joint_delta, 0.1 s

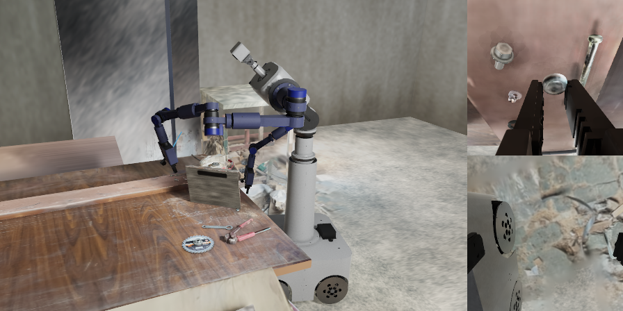R joints -94 78 100 -103 21 48 -8, 227 -421 -327, 14 1 -99, -3 -100 -1, 82. L joints -48 88 24 -50 -121 82 -58, 687 159 72, -27 -7 -96, 28 -96 -1, 13. Base. Camera 609 2146 867, -11 -93 -34, -99 11 0

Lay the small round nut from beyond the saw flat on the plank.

L511501502504502490507487 B500500500
